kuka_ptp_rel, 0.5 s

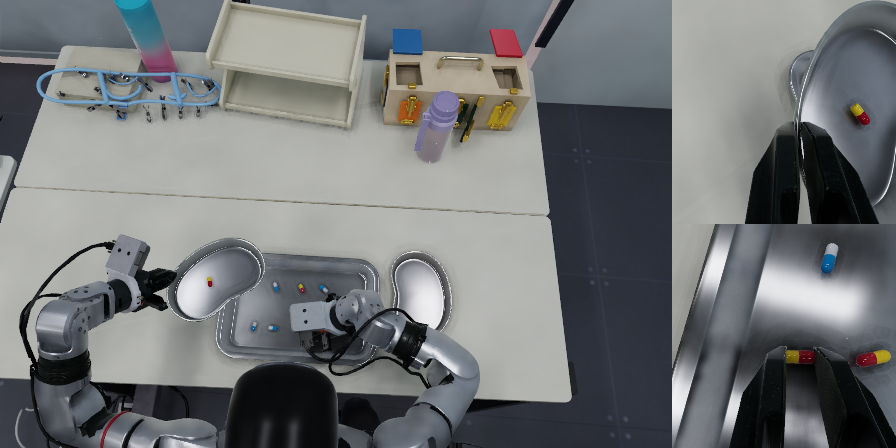R joints -51 -41 53 -18 15 47 55, 219 3 13, -9 60 -79, 99 16 1, 16. L joints -29 74 22 -6 -74 92 -22, 281 232 151, 55 -45 -71, -36 -89 29, 4. Camera 16 -42 982, 40 -1 -91, 2 -100 2

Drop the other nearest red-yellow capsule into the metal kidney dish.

R: PTP_REL {A1 -11.14, A2 -0.04, A3 -6.85, A4 -0.54, A5 6.87, A6 6.23, A7 8.96}
R: GRIP(0.0)
L: GRIP(0.0)
